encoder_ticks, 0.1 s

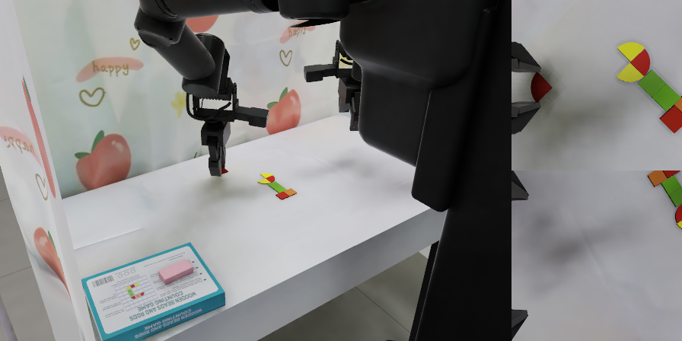R joints -19 -40 55 -115 55 88 92, 334 -233 112, 0 1 -100, 86 -51 0, 106. L joints -79 17 -128 -72 8 10 -45, 452 102 45, 0 0 -100, -70 72 0, 33. Camera -466 644 674, 69 -50 -52, -59 -81 0
1827,1593,2674,742,2669,3048,3097,106,1149,2244,590,1229,2144,2157,1531,33

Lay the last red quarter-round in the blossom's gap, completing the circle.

1827,1593,2674,742,2669,3048,3097,106,1166,2209,600,1223,2153,2194,1531,29
